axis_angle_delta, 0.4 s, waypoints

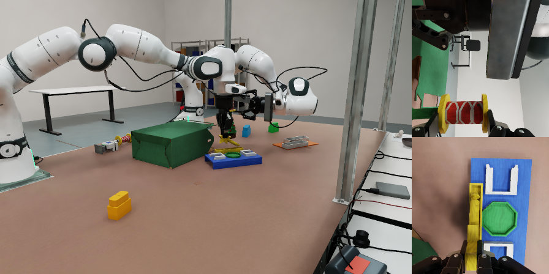R 487 108 112, 1 2 -100, 81 -58 0, 14. L 454 253 224, -92 -40 0, 0 0 100, 60. Camera 1120 -907 397, -57 79 -24, 81 58 0

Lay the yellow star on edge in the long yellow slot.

right position: -0.2 -0.5 -1.3; rotation: 0.99 -0.13 0.00 0.7; gripper: 0.0
left position: 0.0 0.1 0.1; rotation: -0.59 0.42 0.69 0.3; gripper: 2.0
